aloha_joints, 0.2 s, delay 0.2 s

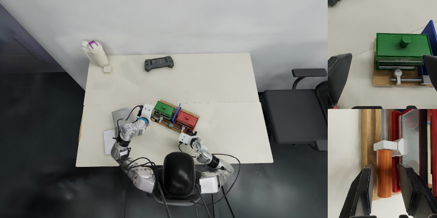R joints -28 -41 39 -42 -9 68 23, 274 -75 41, 64 31 -71, 77 -33 55, 26. L joints -57 58 -7 -12 -100 72 38, 359 125 193, 74 -32 -60, -39 -92 1, 79. Camera 36 51 1104, 34 2 -94, 3 -100 -1
[-0.996, 1.011, -0.114, -0.207, -1.743, 1.265, 0.665, 0.99, -0.481, -0.714, 0.687, -0.739, -0.159, 1.188, 0.396, 0.32]

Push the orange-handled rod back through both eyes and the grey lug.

[-0.996, 1.011, -0.114, -0.207, -1.743, 1.265, 0.665, 1.00, -0.396, -0.834, 0.590, -1.018, -0.129, 1.321, 0.444, 0.45]
